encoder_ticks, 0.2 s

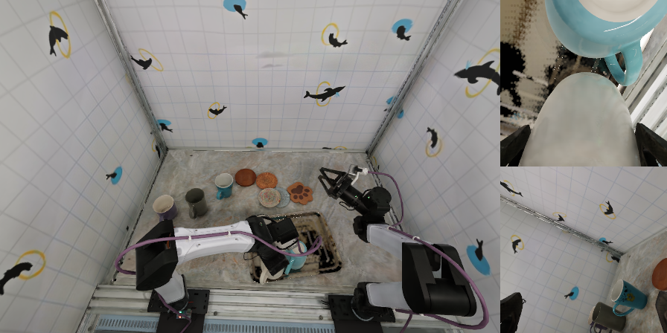R joints -1 80 29 61 -47 73, 362 -186 271, 68 73 13, 38 -20 -90, 96. L joints -69 94 68 -50 3 -10, 124 -16 97, 5 -24 -97, -85 -53 9, 73. Camera -124 46 864, 66 3 -75, 4 -100 -1
2040,2955,2377,2747,1509,2884,96,1266,3120,2821,1480,2081,1937,73

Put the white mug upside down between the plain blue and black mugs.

2039,2971,2353,2748,1524,2871,96,1284,3136,2804,1491,2050,1959,33
